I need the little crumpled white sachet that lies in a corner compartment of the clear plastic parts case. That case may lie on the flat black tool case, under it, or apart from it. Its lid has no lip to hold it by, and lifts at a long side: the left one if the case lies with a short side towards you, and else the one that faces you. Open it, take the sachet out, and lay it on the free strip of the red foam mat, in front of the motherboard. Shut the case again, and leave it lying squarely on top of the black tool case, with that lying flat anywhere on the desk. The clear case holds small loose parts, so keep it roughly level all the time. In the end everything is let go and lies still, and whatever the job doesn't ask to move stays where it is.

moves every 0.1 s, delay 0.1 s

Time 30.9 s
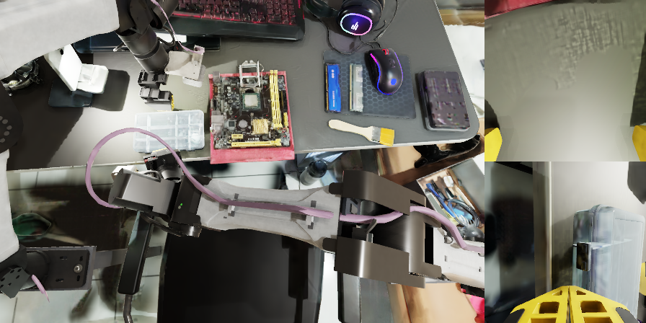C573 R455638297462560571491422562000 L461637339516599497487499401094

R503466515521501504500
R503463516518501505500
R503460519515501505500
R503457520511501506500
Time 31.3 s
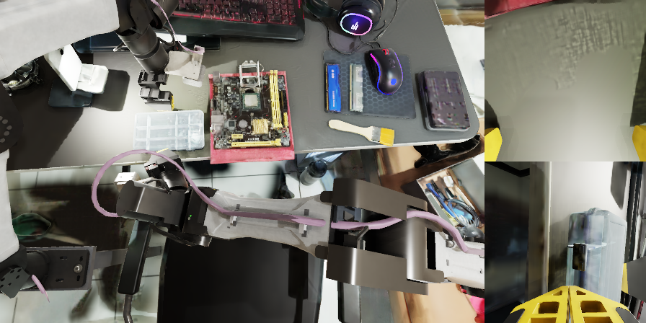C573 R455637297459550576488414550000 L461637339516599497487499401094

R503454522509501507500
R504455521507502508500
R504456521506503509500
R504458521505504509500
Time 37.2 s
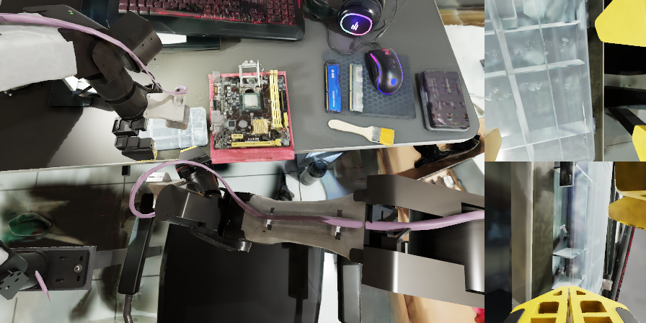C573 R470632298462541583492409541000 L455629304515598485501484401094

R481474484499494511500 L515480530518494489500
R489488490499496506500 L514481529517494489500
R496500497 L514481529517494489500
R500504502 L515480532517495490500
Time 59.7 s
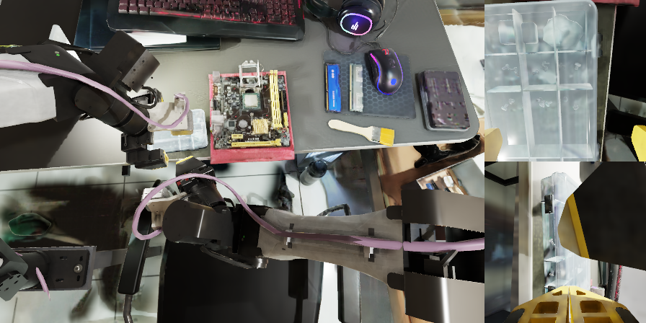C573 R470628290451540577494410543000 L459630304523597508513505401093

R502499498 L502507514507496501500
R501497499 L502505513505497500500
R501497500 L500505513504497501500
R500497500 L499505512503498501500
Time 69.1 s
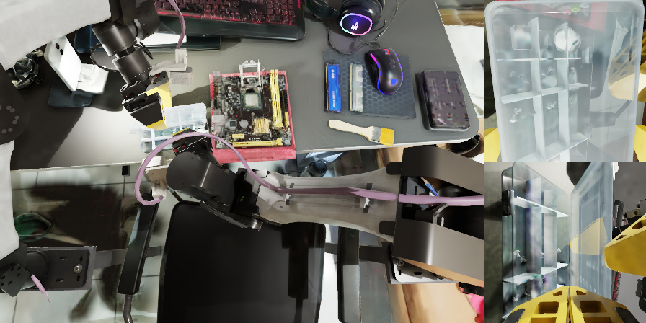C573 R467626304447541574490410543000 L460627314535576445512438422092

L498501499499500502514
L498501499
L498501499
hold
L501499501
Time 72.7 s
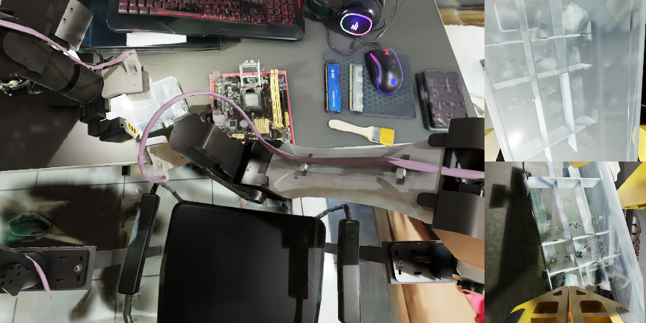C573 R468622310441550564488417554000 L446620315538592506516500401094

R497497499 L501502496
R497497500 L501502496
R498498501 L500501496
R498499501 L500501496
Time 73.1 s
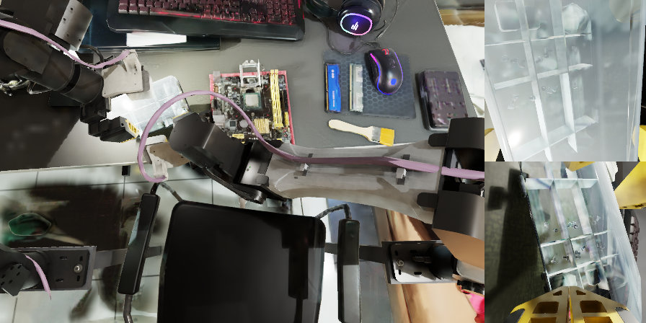C573 R467622310441549564489416554000 L446620315538592507518500402094

L501501496
L501501497
L501501497
L501501497
L501501497
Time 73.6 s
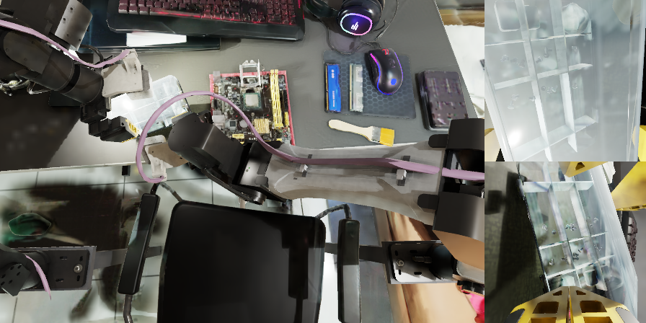C573 R467621309441548565489416553000 L446620315538592507518500402094

R500503499 L501501497
R501504500 L501501497
R501503500 L501501497
R501504500 L502502500495502501490
R502505499501501499500 L502503502492502501490
R501506498502501499500 L504505503486504502490
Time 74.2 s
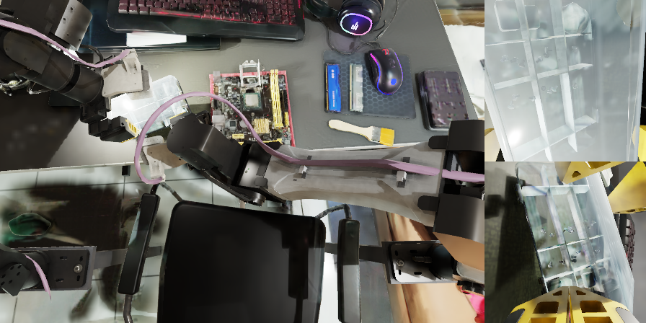C573 R466620309440548565490416553000 L446620315537593505518498402094

R501507496503502498500 L505506504482505501490
R502510494504502498500 L506506501479506501490
R505516493503503496500 L506504497477506501490
R508523493503503494500 L506503495477505501490
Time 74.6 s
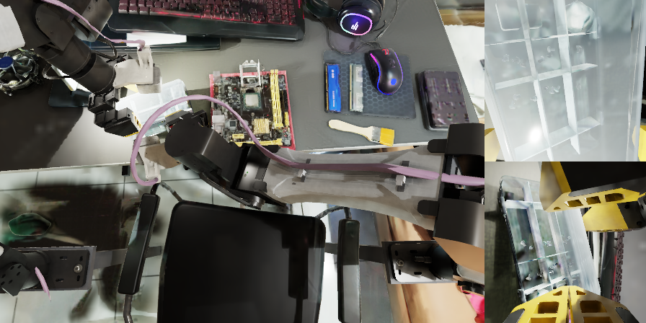C573 R464615309438540568496412548000 L449624316533593484511480403094

R511532491502503491500 L506501496478504501490
R512540487501502488500 L506501497480503502490
R512547485499502486500 L506501497482503502490
R514552486498501485500 L504499497485502502490
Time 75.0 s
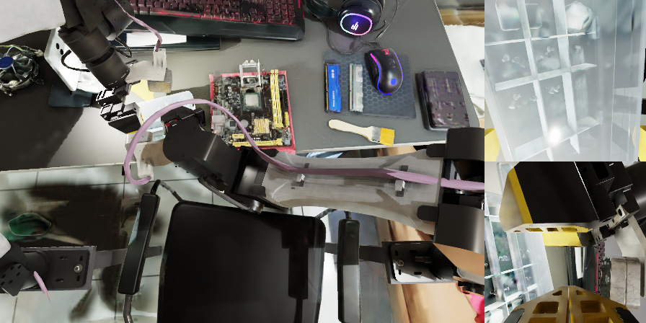C573 R463611309439532573502409542000 L451626315529588463506459409094

R516556487497501484500 L503499497487501502490
R517557488497501484500 L502499497487500502490
R516556489497501484500 L501499500490499501490
R515556488497500484500 L501500500491499501490
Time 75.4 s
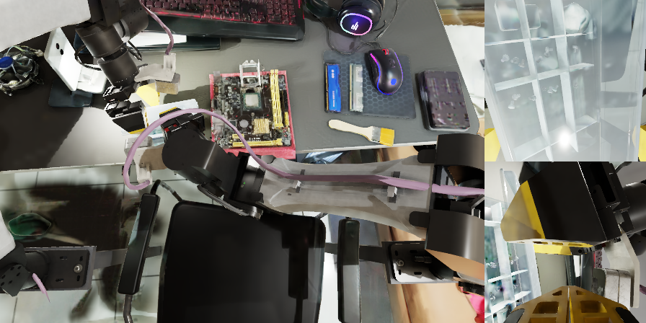C573 R463612309440530574503408540000 L453627313526583451503448414094

R515556488496500484500 L501500500492499502490
R515555489496500484500 L501501501493499502490
R515555489496500484500 L501501502494499502490
R515554489496499484500 L500501502496498501490
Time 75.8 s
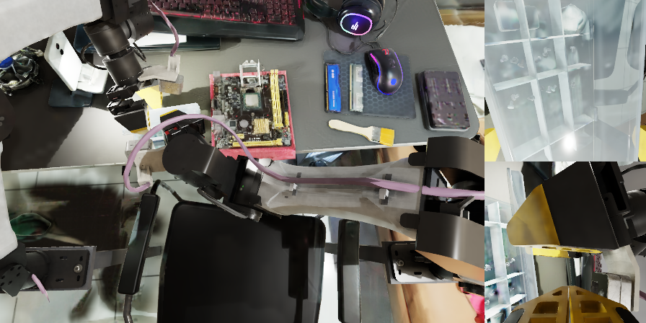C573 R463613309441529575503408539000 L453627312524581446503444417094

R515553489495499484500 L499501502497498501490
R515552489495499484500 L499502502497498500490
R515552489495499484500 L498502502497498500490
R515552489495499484500 L498502502497498501490
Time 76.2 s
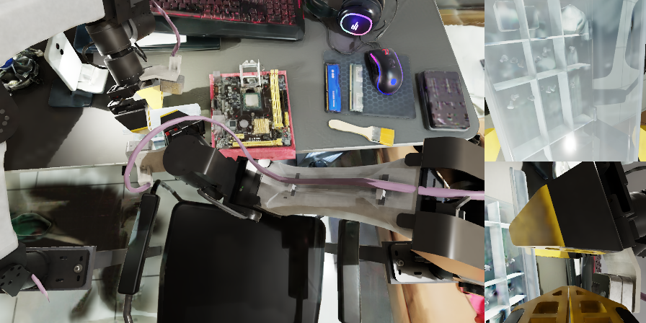C573 R464614308441530575502408538000 L454627312524580445503443418094

R514547490495499485500 L498502502498498500490
R511536493496499488500 L498501502
R511533498496500489500 L498501501
R509524500497500491500
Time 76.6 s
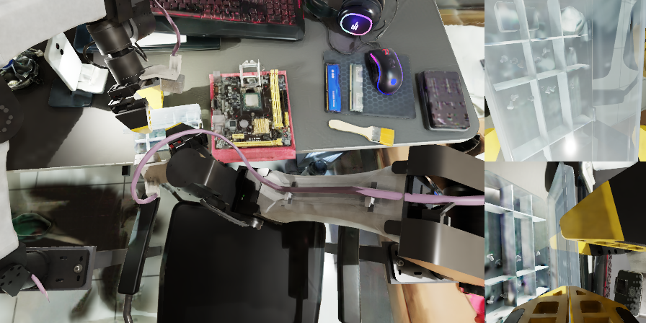C573 R466624304443538573492409541000 L454627312524579444503442419094

R505506502498501497500
R499489504
R496483504501500505500
R495483503501500505500
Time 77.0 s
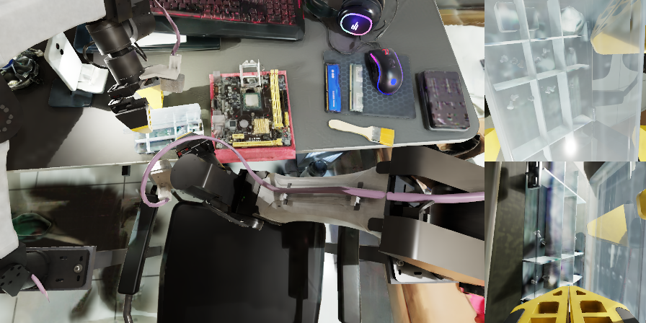C573 R468630304447544573486411543000 L454627313525579444504442419094

R494483501501500505500
R494483500501500505500
R494484500501500505500
R494484500501500505500
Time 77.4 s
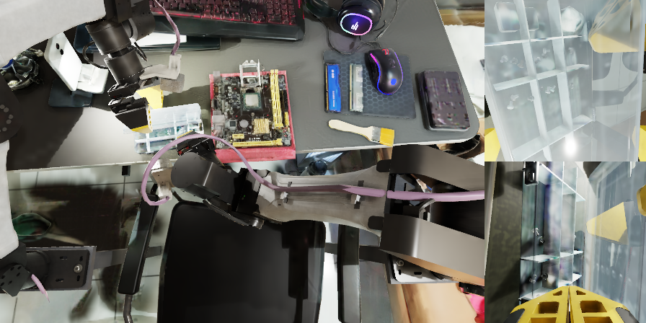C573 R468630305447543573486411543000 L454627313525579444504442419094

R494486500501500505500
R495489500501500503500
R498495500
hold
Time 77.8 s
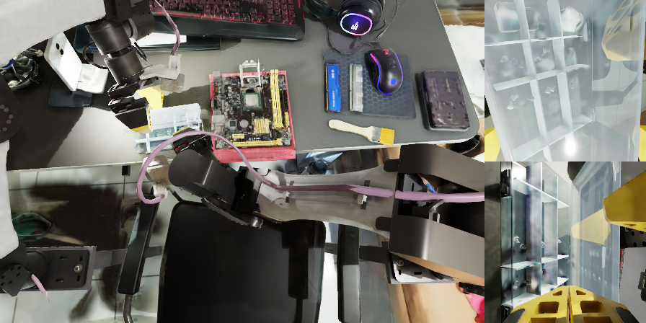C573 R467626305445540573490410542000 L454627313525579444504442419094

R501503499
R501503499
R501503500
R502503500
R502503500
R501503500
R502503500
R502503500
R502503500
R501503500 L500502500
R501503500 L500503500
R501503500 L500503500500500501514
R501502500 L499503500
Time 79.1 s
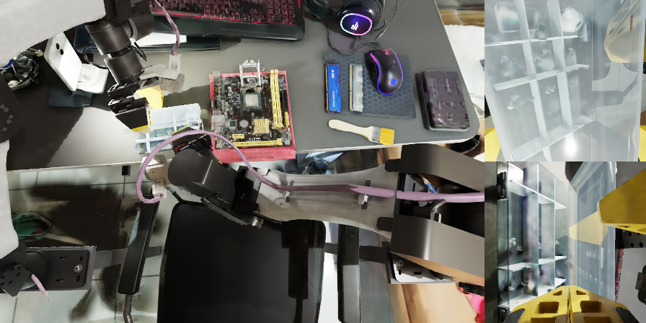C573 R467626305445540573490410542000 L454627313525579444504441419094

R501502500 L499503500
R501503500 L499501501
R501502500 L499499502
R501502500 L499500503
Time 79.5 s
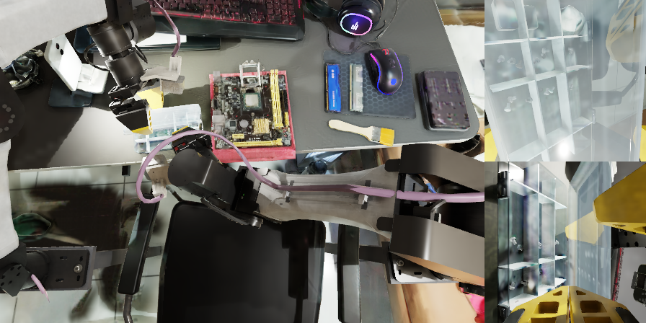C573 R467626305446540574490410542000 L454628312525578443504440420095

R501502500 L499500503
R501502500 L500500502
R501502500 L500500502
R501502500 L499500503
R501502500 L499500503
L499500502
L500500502
L500500502
L499500502
L499500503
L499500503
L500500502
hold
L500498503501497501500
L500496505501494501500
L500495506500492502500
L500493506500490502500
L501490509501491499500
L501486510501491496500
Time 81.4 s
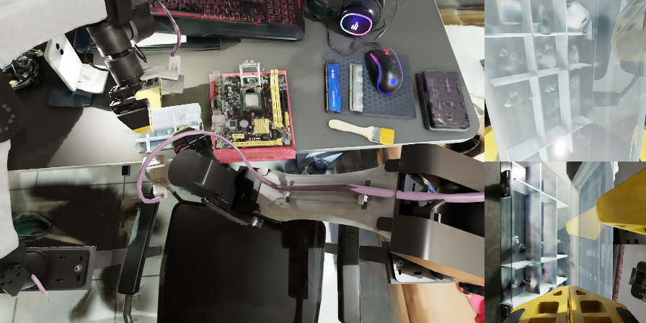C573 R467626305446540574490410542000 L453628312525579443511440421095

L502483512502492494500
L503480513503493492500
L505480511503495492500
L507481507502496493500
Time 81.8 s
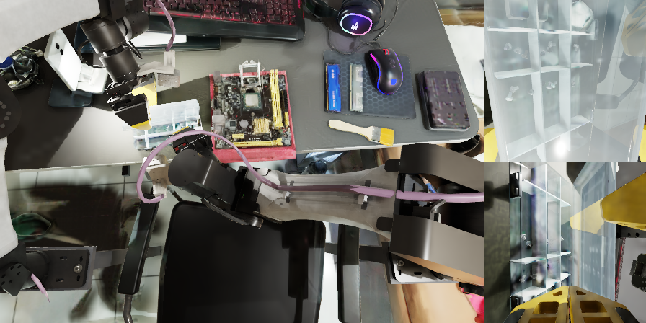C573 R467626305446540574490410542000 L451628315528579446515440421095

L508482504501497493500
L508483502501497493500
L508483502501498493500
L508484502501498493500
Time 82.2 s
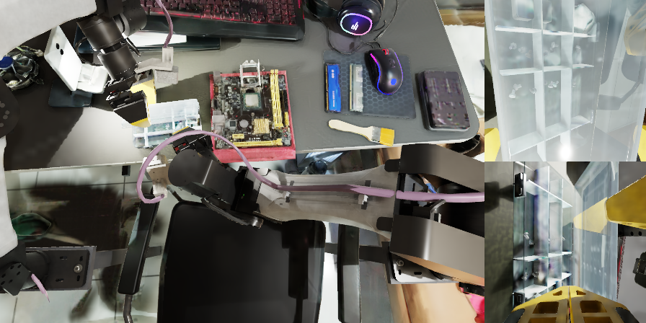C573 R467626305446540574490410542000 L451627316528579446515441421095

L508484502501498494500
L506486500500498495500
L503489498500499497500
L501492497
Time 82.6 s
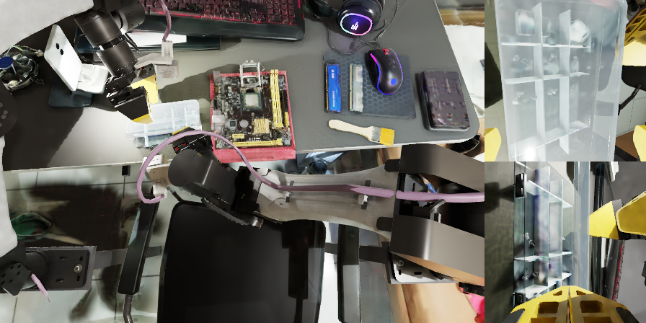C573 R467626305446540574490410542000 L454624317534579448514441420095

L499496497
L498500496
L498501496
L498501496
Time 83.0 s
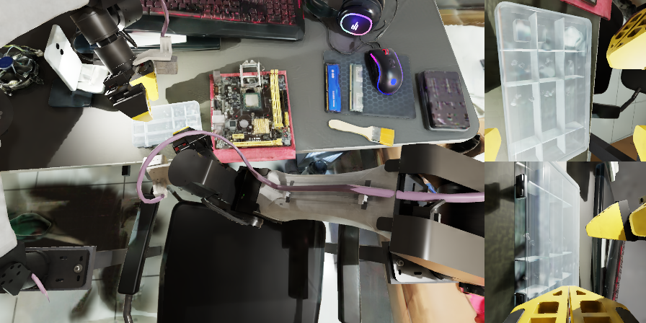C573 R467626305446540574490410542000 L454623317535579449513442420095

L498501496
L498501496
L498501496
L498501496
L498501496
L498501496
R512495498498495503514 L499502495505500502500
R524490497496490505511 L501502493512500504500
R533482495494486508520 L503502496520500504500
R527464499494485513511 L510503511530500503500
R510457500497488516506 L513506521528500501500
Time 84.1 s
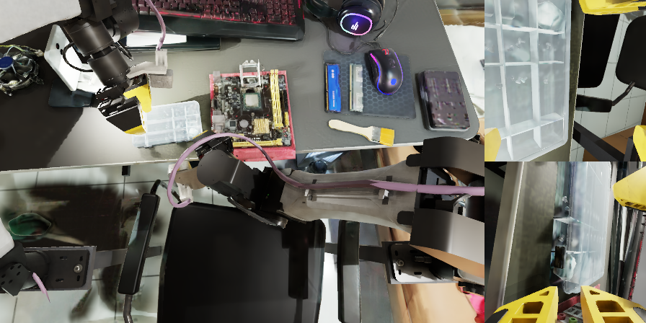C573 R480630304441548566484414548022 L451621308530582451516445418095

R504461496498487515512 L513511526527499500500
R504470493498487512512 L511514528525498500500
R509478492497488509507 L510513524524498501500
R508476495498489509500 L512507525524498500500
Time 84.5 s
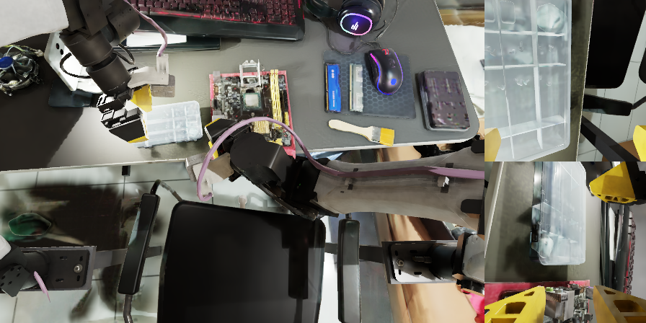C573 R485625303432545558486415550033 L452623308527589463516457411095

R502476498499492509500 L513504527521498498500
R497478497500494508500 L513505526525498499500
R494481497501496506500 L513507524528498500500
R495483497501497505500 L515508521532499501500
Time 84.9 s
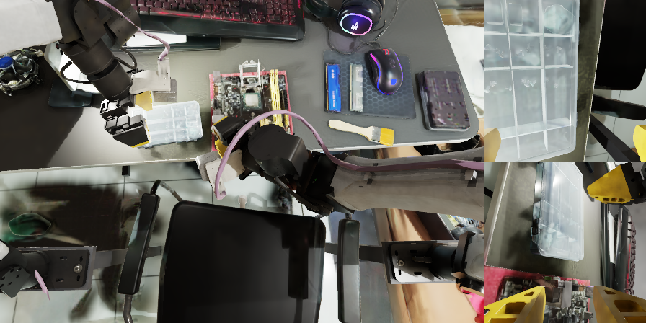C573 R486623303428543554487415551033 L452625307524593473517468407095

R496484498501498505500 L518505525536499500500
R496484498501498505500 L517503532531498498500
R496485499501498504500 L517503534531497498500
R497490500501499503500 L518502535533496497500
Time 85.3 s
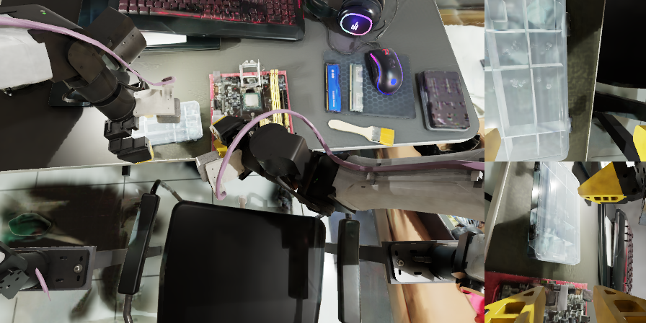C573 R486620302425541553489414551033 L453626304520598490515487402095

R499496500 L517501531529496497500
L518496530524497496500
L518492535519496494500
L516493533516496494500
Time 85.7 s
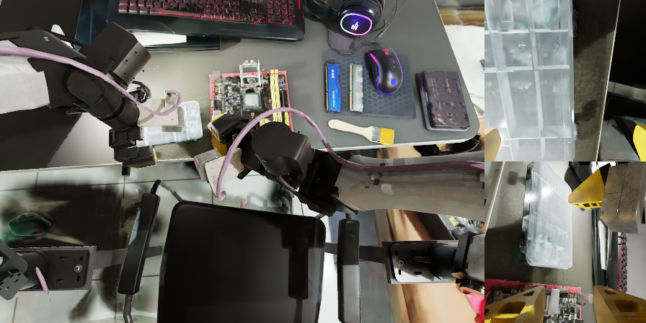C573 R485618302425539553490414550033 L453628305517599502515500401095

L515494529514497494500
L515494527513497494500
L514494525512498494500
L513495521510499494500
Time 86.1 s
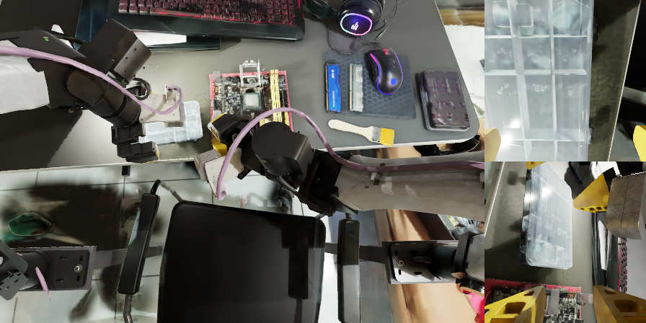C573 R485618302425539553490414550033 L454628308517598507517504402095

L512495517509499495500
L510496513507500495500
L507497509505500497500
L504498505503500498500
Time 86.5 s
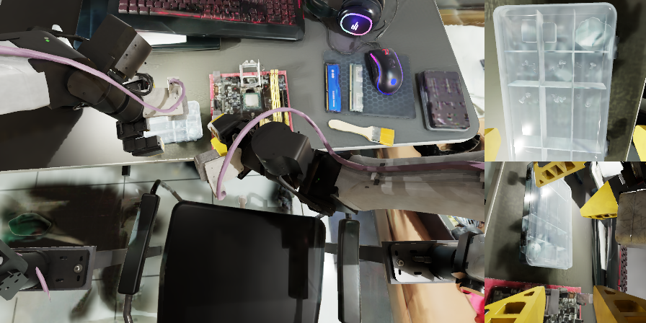C573 R485618302425539553490414550033 L456627311521597514518510402095

L502499502
hold
hold
L499500498
